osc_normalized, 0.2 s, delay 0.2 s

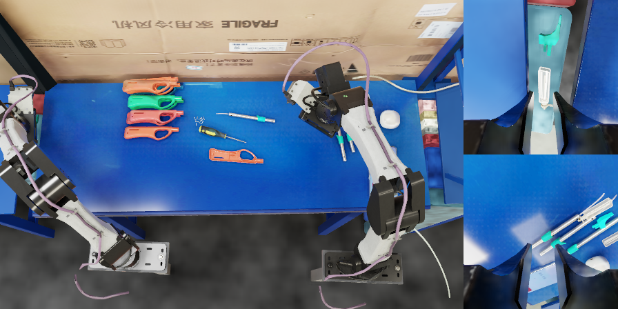R 356 -197 102, 20 16 -97, 88 -47 10, 27. L 312 627 4, 35 17 -92, 8 -98 -15, 23. Camera -79 32 1326, 27 1 -96, 5 -100 0

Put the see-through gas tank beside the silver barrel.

[0.000, 0.000, 0.000, 0.000, 0.000, 0.000, 0.36, 0.002, 0.000, -0.022, 0.000, 0.000, 0.000, 0.48]
